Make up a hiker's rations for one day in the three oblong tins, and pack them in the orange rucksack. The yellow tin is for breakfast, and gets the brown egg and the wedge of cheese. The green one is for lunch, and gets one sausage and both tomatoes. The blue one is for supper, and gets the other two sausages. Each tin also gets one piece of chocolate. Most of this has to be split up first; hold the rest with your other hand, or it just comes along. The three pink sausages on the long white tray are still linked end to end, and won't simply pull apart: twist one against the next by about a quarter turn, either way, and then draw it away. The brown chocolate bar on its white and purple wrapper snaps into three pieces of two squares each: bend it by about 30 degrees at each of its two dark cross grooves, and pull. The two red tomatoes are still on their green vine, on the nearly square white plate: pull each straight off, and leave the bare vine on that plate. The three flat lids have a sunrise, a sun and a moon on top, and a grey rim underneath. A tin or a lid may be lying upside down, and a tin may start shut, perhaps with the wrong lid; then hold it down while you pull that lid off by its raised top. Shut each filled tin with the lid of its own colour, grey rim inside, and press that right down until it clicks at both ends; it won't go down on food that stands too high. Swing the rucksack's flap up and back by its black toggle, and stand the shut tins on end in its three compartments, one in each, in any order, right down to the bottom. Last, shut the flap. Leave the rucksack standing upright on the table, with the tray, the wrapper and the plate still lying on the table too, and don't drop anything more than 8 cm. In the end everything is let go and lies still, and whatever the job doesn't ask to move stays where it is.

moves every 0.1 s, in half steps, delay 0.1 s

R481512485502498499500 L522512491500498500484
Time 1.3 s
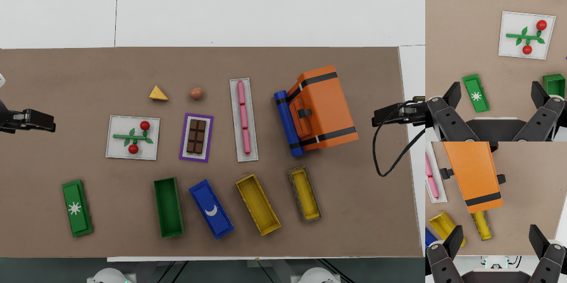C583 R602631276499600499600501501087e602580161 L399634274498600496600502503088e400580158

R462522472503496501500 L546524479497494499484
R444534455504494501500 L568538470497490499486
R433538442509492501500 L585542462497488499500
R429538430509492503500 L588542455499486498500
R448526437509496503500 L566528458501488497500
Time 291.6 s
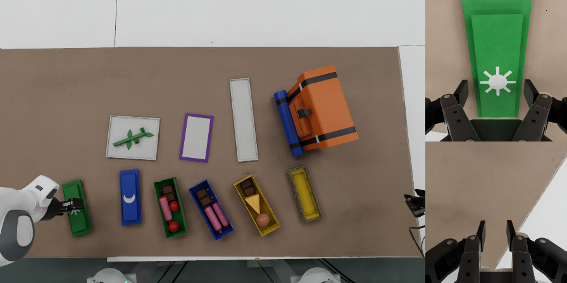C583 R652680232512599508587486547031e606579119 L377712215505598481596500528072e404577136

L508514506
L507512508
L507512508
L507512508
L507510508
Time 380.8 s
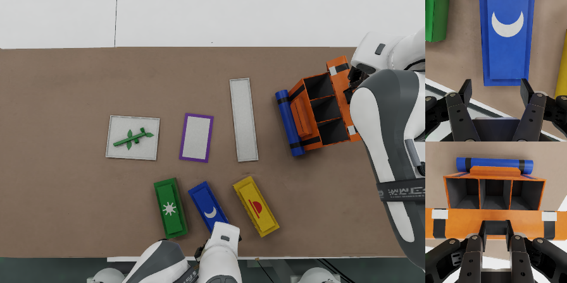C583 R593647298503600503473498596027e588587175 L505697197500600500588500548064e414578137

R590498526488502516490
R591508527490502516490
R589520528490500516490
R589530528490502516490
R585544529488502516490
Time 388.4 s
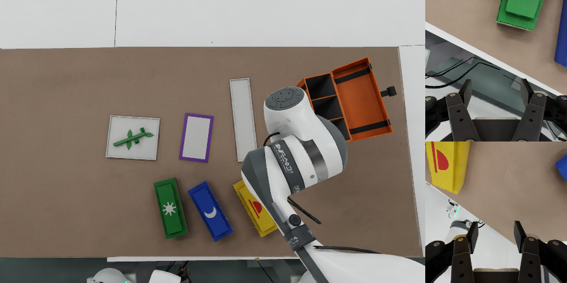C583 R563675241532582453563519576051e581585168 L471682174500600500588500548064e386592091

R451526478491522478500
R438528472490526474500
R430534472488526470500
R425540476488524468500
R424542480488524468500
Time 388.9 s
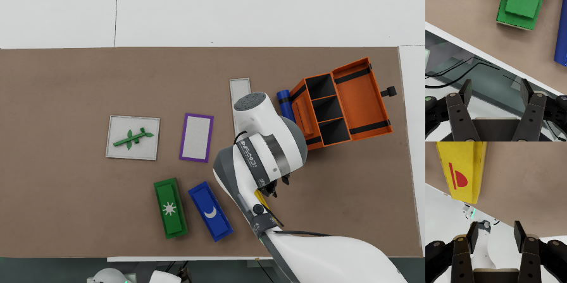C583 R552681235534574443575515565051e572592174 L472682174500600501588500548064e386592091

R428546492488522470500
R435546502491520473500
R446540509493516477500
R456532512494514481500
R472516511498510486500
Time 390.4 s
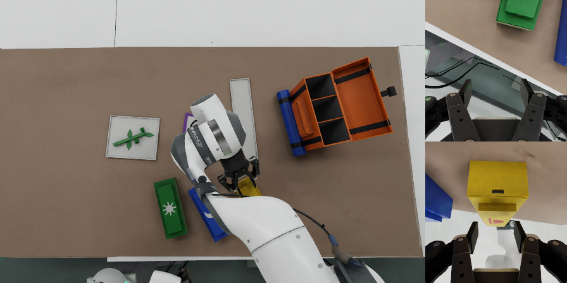C583 R531697233538560430587502550051e554616188 L472682174500600501588500548064e386592091

R500492506
R502492506
R504490505
R504492505
R502494506
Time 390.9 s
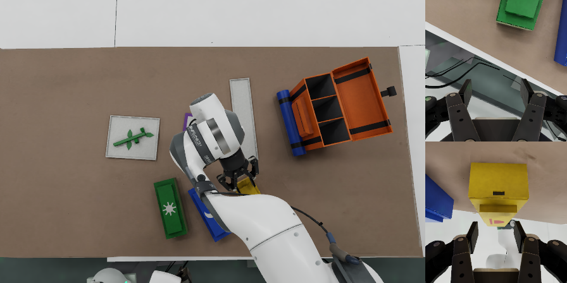C583 R530697234539559429587502549051e554617189 L472682174500600501588500548064e386592091

R501496504
hold
hold
hold
hold
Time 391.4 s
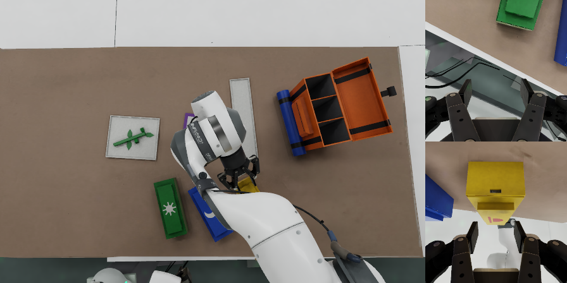C583 R531697234538559429588501548051e554617190 L472682174500600501588500548064e386592091

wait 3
R499500498502500499536
R499500498502500499536
R499500498502500499535
R499500498500500500522
R499500498500500500509
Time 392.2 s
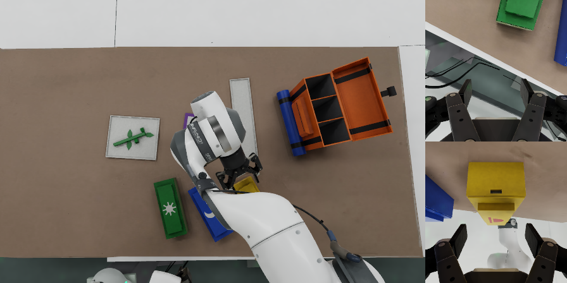C583 R531697234538559429588501548083e554617190 L472682174500600501588500548064e386592091

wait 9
R503502501
R503504501
R500512500
R500522500
R500536500502502499500
R501548502
R501558502
R500560500
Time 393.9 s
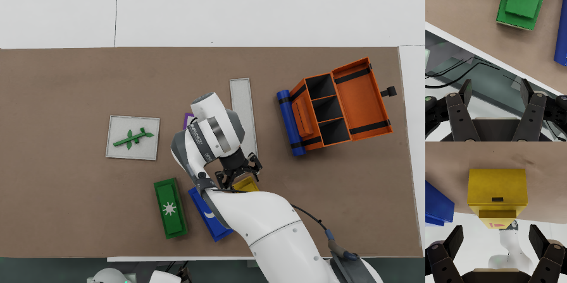C583 R530700234538559429588501547086e553618190 L472682174500600501588500548064e386592091

R500548500
R500542500
R498536501
R498534501
R498532501
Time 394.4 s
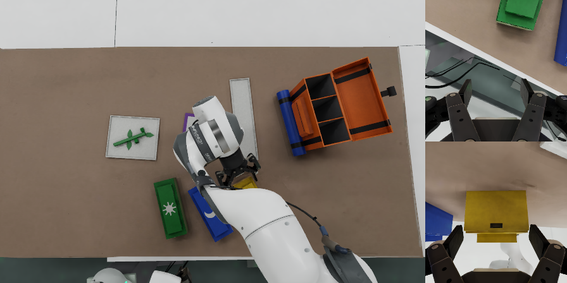C583 R530708234538559429588500547086e552621191 L472682174500600501588500548064e386592091

R500526500
R499526498
R499526498
R497528499
R497528499
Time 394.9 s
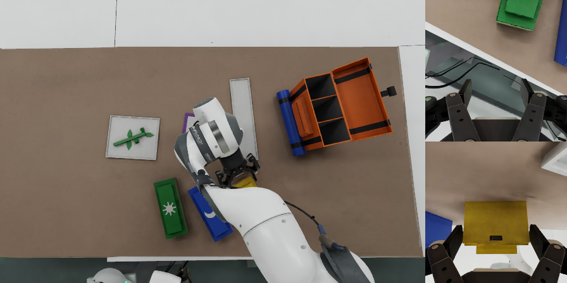C583 R530711234538559429588500547086e552623191 L472682174500600501588500548064e386592091

R497522499
R497518499
R497514499
R497512499
R499508498
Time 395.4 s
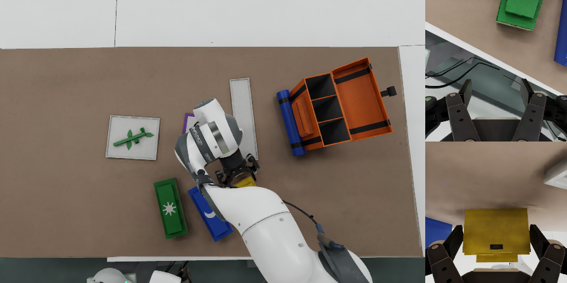C583 R530713234538559429588500547086e551623191 L472682174500600501588500548064e386592091

R502506499
hold
hold
hold
hold
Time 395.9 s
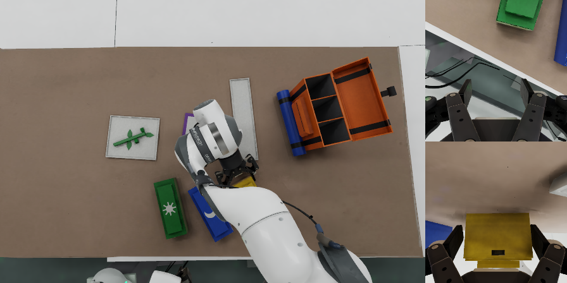C583 R530714234538560429588500547086e551623191 L472682174500600501588500548064e386592091

hold
hold
hold
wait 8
R500498500499500498460
R500498500499500498460
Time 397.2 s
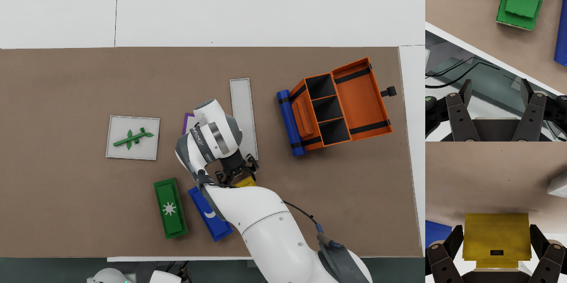C583 R530714234537560429588501547086e551623191 L472682174500600500588500548064e387592091

R500498500499500498460
R500496500499500498460
R500496500499500498460
R500496500499500498460
hold
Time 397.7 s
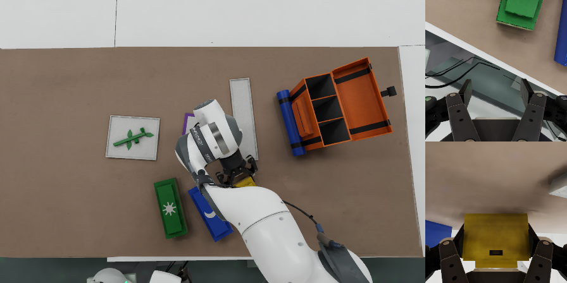C583 R530714234538559429588501547073e552623191 L472682174500600500588500548064e387592091

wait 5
R501490497504500501490
R503482497509500503490
R506464492520500510490
R508448485533500517490
R514428470541500523490
R519416460547500527490
R525414448550502530490
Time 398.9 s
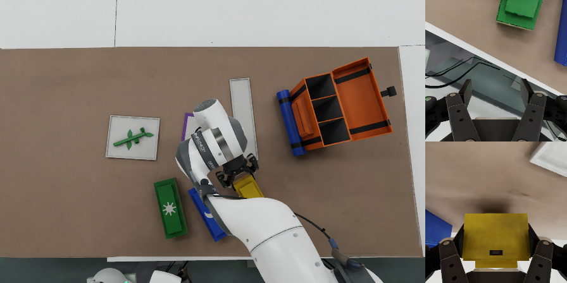C583 R530708237535572439587499548073e556611184 L472682174500600500588500548064e387592091

R530418438548504531490
R538428429548504531490
R541436424546504531490
R542444421546504533490
R539446418545504536490
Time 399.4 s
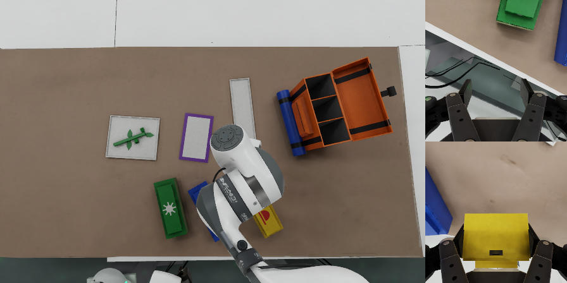C583 R533691232523591466588496548073e577586163 L472682174500600500588500548064e387592091

R536438423545504536490
R533428426543506535490
R530404438538506534490
R528386449536506533490
R531378479533506529490
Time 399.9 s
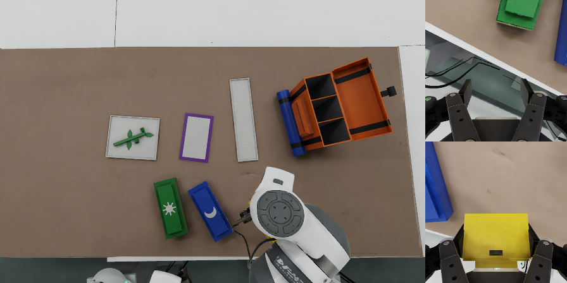C583 R539676224509599493589495544073e610577145 L472682174500600500588500548064e387592091

R535380505531508526490e615528415
R543396541528508522490e574522436
R545412569527508519490
R544424597524508515490
R537426616524506515490
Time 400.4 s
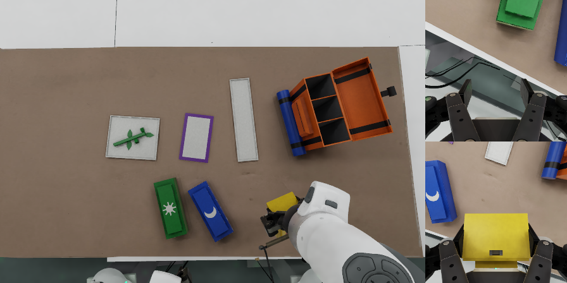C583 R547653229497599513592498539073e628581133 L472682174500600500588500548064e387592091

R533426628521504514490
R531428635521504512490
R525438629518502511490
R518450620515502508490
R513458611514500506490
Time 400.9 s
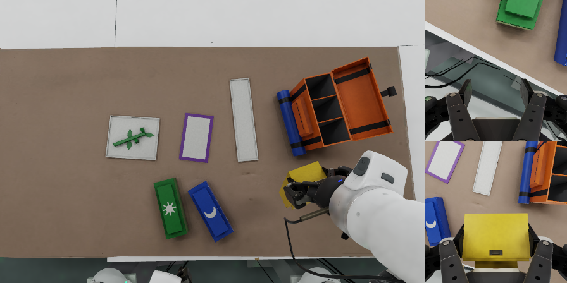C583 R556638249491596527594500533073e628581133 L472682174500600500588500548064e387592091

R505474587509500503490
R507474588509500503490e456488533
R509472592510500505490
R512466601513500506490
R506474584509500508490
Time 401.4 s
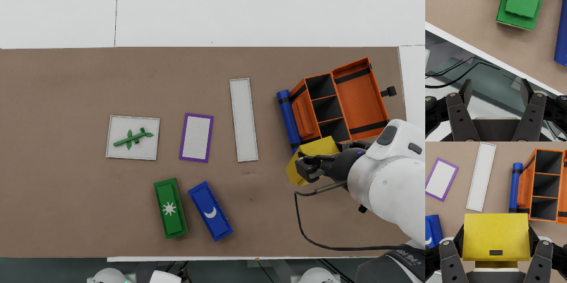C583 R560631263491594534595498531073e623579137 L472682174500600500588500548064e387592091

R503480587509500508490
R502482592509500510490
R504482604509500510490
R501488588507498508490
R503490594509500508490
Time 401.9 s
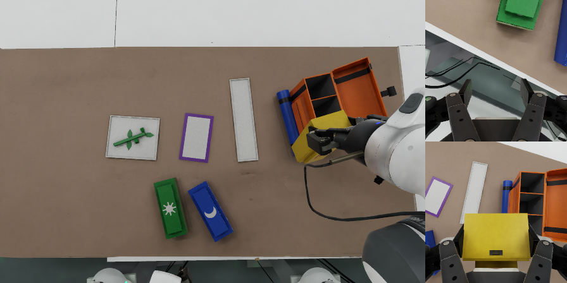C583 R564626277491591540596498528073e618578142 L472682174500600500588500548064e387592091

R500492599509500510490
R504490610511500509490
R502494592509500508490
R506494597512500505490
R507494601514500504490
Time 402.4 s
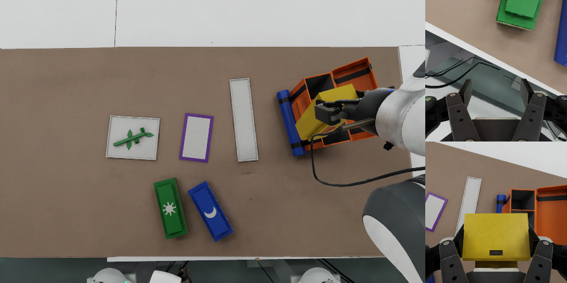C583 R568625290490589544596498526073e611578149 L472682174500600500588500548064e387592091

R513494611516502505490
R510494589512502505490
R517502587514502498490
R522506581517500493490
R525508578518500492490
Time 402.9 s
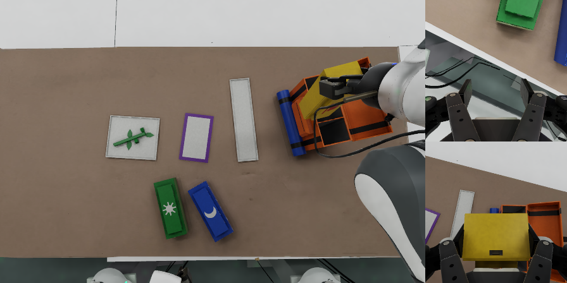C583 R572625303492586550597496524073e603578155 L472682174500600500588500548064e387592091

R525510572517500493490
R521506558513500496490
R518504551513500496490
R517502545513500496490
R515502541513498496490
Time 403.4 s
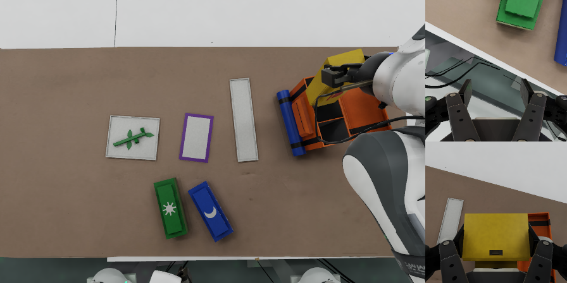C583 R576627311497584555597489523073e599579159 L472682174500600500588500548064e387592091

R517502539511498494490
R518504536511498494490
R520504536511500494490
R520504536512500492490
R519502532510498493490
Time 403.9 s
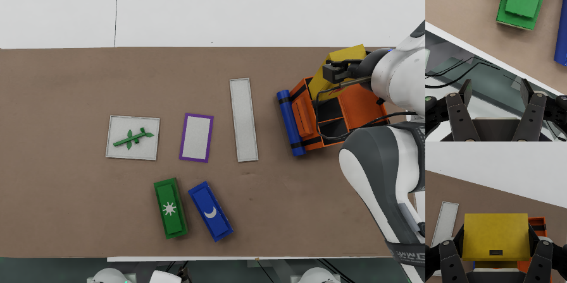C583 R578628314499582557597486522073e598580161 L472682174500600500588500548064e387592091

R515500527511498494490
R511498522510498497490
R509496520508498498490
R508498518508498498490
R508498518508498498490
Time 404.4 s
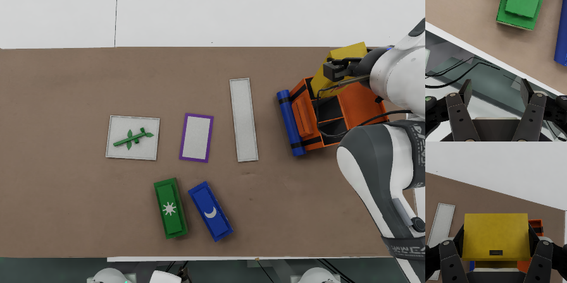C583 R579629316500581559596484522073e597580161 L472682174500600500588500548064e387592091

R507500515506498498490
R503502510
R499502503
R496502499
R492500496
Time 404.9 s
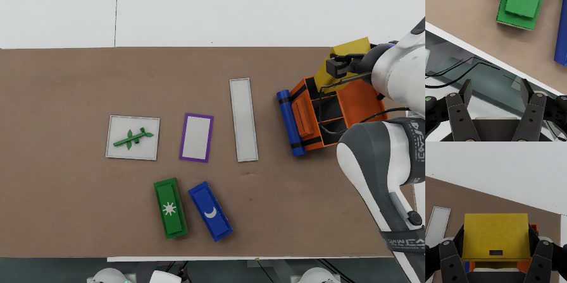C583 R580629319501579561596482521073e596580162 L472682174500600500588500548064e387592091

R494500496
R497500497
hold
hold
hold
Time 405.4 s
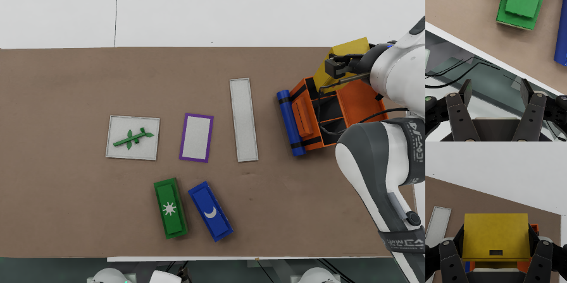C583 R580629319501579561596482522073e596580162 L472682174500600500588500548064e387592091

R497500497
R497500497
R497500497
hold
hold
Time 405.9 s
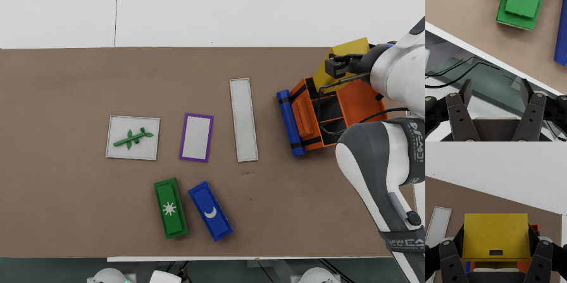C583 R580629318501579561596482522073e596580162 L472682174500600500588500548064e387592091

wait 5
R501502496
R501508496
R500512494499500503490
R501518496
R501522496
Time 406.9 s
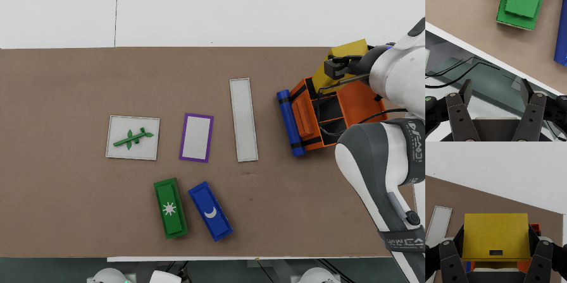C583 R580630318500580561596483522073e596580162 L472682174500600500588500548064e387592091

R499522498
R500522500
R498516507
R496510514
R494506521
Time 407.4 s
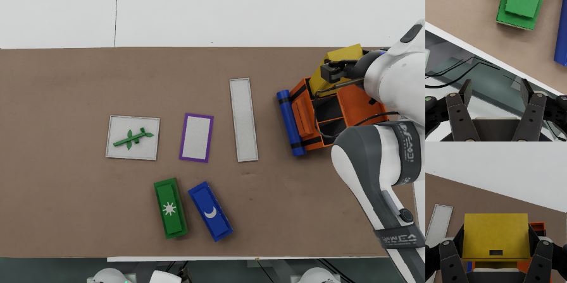C583 R579634318499580560596484522073e596580162 L472682174500600500588500548064e387592091

R494504527
R492506528
R490506528
R490506526503502495490
R487506525
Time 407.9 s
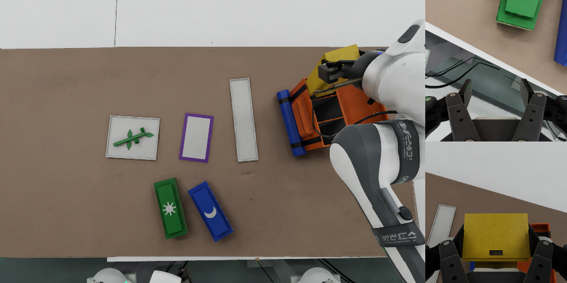C583 R578635318497580560596486524073e596580163 L472682174500600500588500548064e387592091

R493512523501504497490
R499520521500504500490
R505528522499504503490
R511536520497504505490
R520548517497504511490
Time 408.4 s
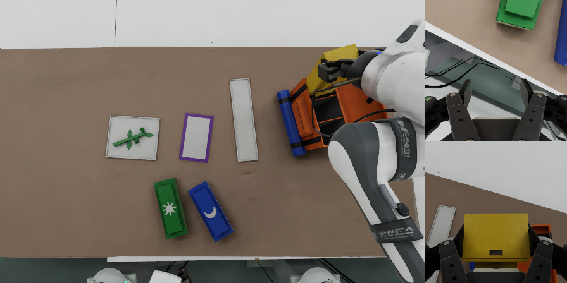C583 R578636319496580560596487524073e595581163 L472682174500600500588500548064e387592091

R527558512497502516490
R531568511495502518490
R532572509493502519490
R524584509495504512490
R514594510497504505490
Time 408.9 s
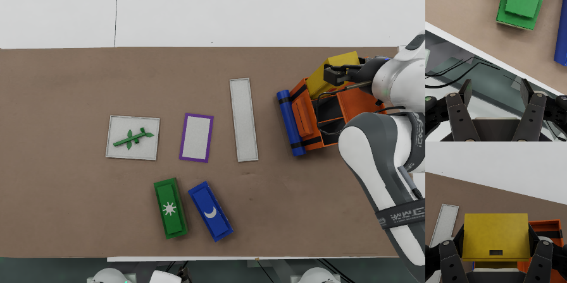C583 R584645319486580558597500524073e595581165 L472682174500600500588500548064e387592091

R506584513
R504588511
R504584513
R506578513
R506568513
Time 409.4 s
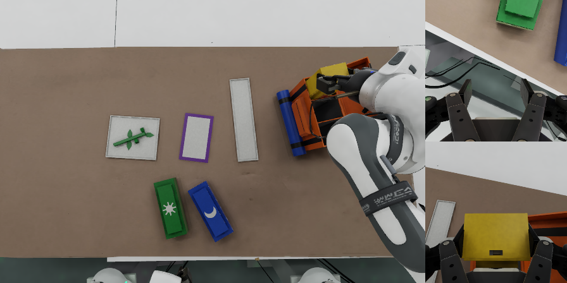C583 R584659318485580558597502523073e593583168 L472682174500600500588500548064e387592091

R506558513
R506550513
R508544512
R508538512
R508536512
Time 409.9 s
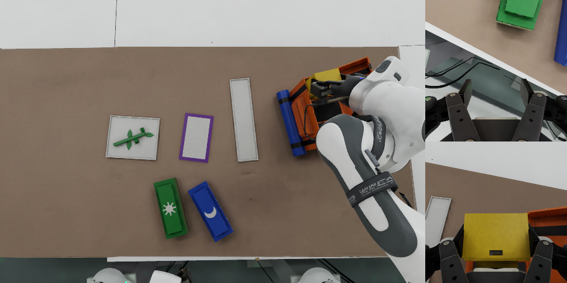C583 R584667318485580558597502523073e591584170 L472682174500600500588500548064e387592091

R507534510
R507536510
R507536510
R507532510
R507526510
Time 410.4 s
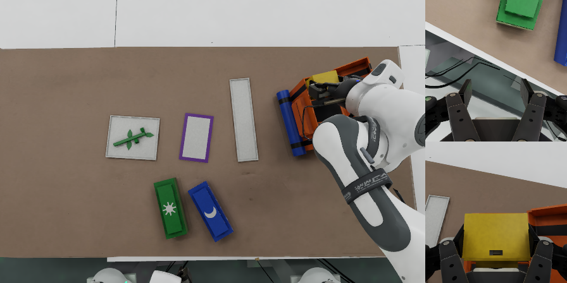C583 R584671318485580558597502523073e590585171 L472682174500600500588500548064e387592091

R507522510
R507518510
R507518510
R507518510
R507516510
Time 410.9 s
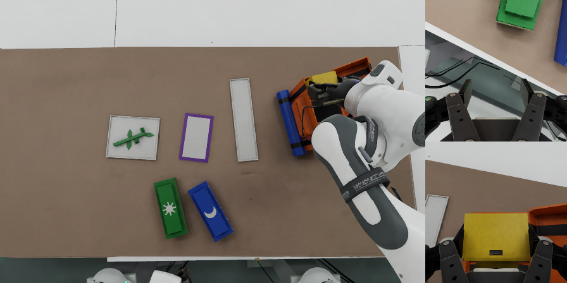C583 R584672319485580558597501523073e589585172 L472682174500600500588500548064e387592091

R506512511
R503506510
R501498508
R497492509
R496490508
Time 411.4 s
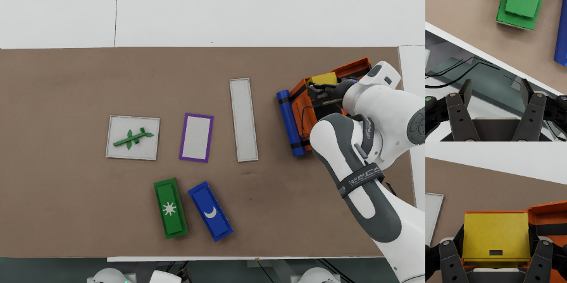C583 R585675319487581557598500522073e589586174 L472682174500600500588500548064e387592091

R497492503
R498496501
hold
hold
hold
hold
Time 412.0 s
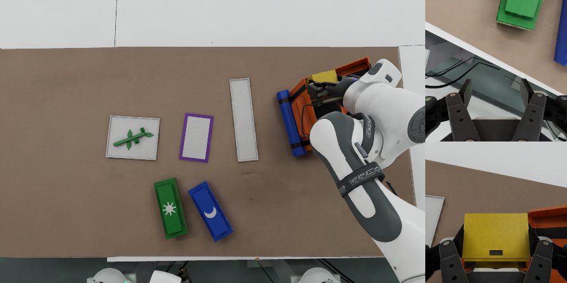C583 R585674320486580558597500522073e588586174 L472682174500600500588500548064e387592091

hold
hold
hold
R499500498500500500514
R499500498500500500514
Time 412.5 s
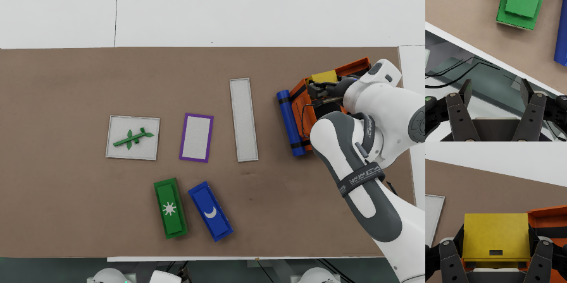C583 R585674320486581558597501522073e589586174 L472682174500600500588500548064e387592091

R499500498500500500514
R499500498500500500511
R501504496
R501508496
R500508494
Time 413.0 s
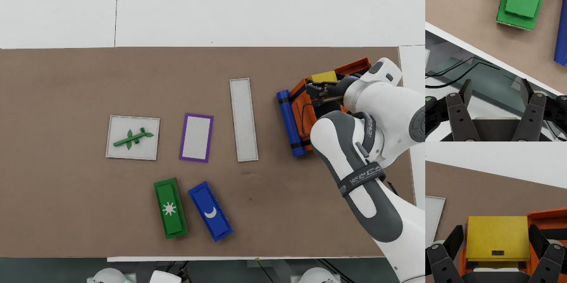C583 R585673320486580558597501523086e589586174 L472682174500600500588500548064e387592091

R500508494
R501508496
R501506496
R501506496
R501500496
R502496493
R503478484
R506462473
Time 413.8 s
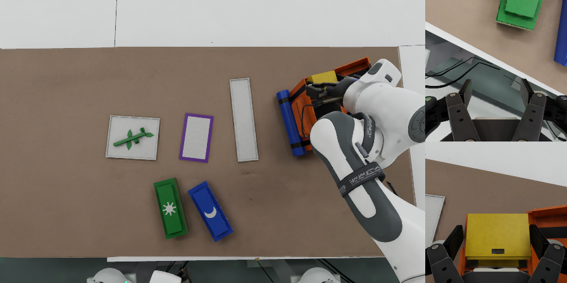C583 R585674320486581557597501522086e589586173 L472682174500600500588500548064e387592091

R507450464
R506440454
R502454455
R500468460
R498484469
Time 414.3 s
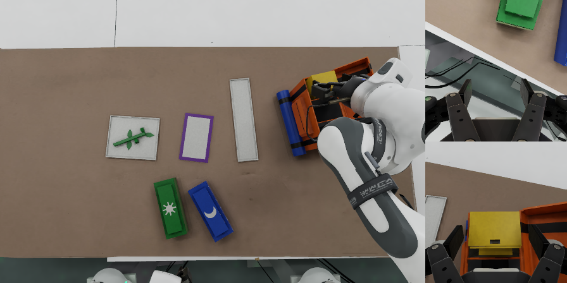C583 R586667317487580558598500522086e592584170 L472682174500600500588500548064e387592091

R499492477
R499494484
R500494485
R498492488
R499492490
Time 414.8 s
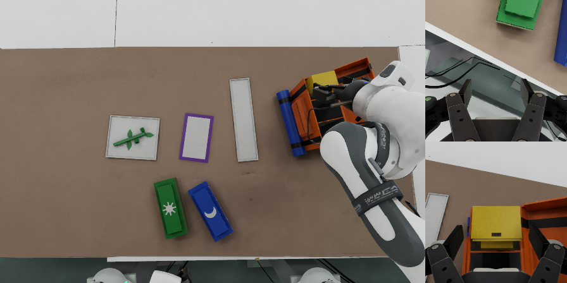C583 R586667315487581558598500522086e593582168 L472682174500600500588500548064e387592091

R499492492
R501496496
hold
hold
hold
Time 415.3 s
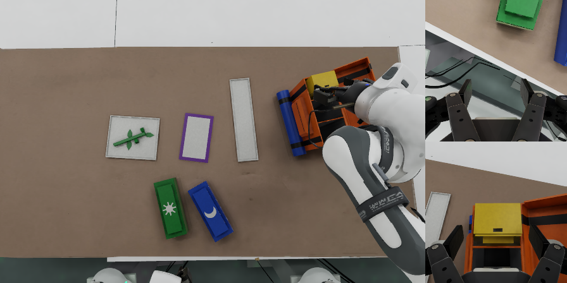C583 R586665314486581558597501522086e595582166 L472682174500600500588500548064e386592091

R501502504
R501502504
R501502504
R501502504
R501502504
R501502504
R501502504
R501502504
R501502504
R501502504
R501502504
R501502504
R489496487503492495500 L480492517
R478492469505484490500 L460486534
R466488452506478486500 L440480549
R457480438508474487500 L426476557
R453474427511472488500 L418472558
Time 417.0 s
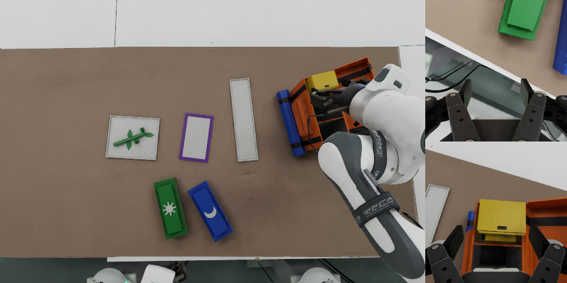C583 R584666312489581557595493530086e596581164 L467681179500600501587500549064e386592092

R465476436509480495500 L436478542
R462480434510478497500 L434476538
R458482436509476495500 L429472540
R452484436510474491500 L419468547
R457486445509480495500 L432470537
